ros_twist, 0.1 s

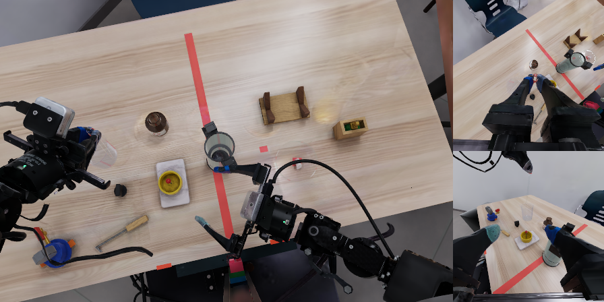R 207 32 172, 54 83 -13, 84 -54 0, 83. L 331 189 247, 57 -45 -68, -61 -79 1, 5. Camera 148 15 779, 21 -5 -98, -21 -98 1

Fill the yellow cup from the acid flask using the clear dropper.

right_twist: {linear: {x: 0.000, y: 0.000, z: 0.000}, angular: {x: 0.00, y: 0.00, z: 0.00}}
right_gripper: {position: 0.083}
left_twist: {linear: {x: 0.100, y: 0.103, z: 0.010}, angular: {x: 0.10, y: 0.09, z: 0.08}}
left_gripper: {position: 0.000}
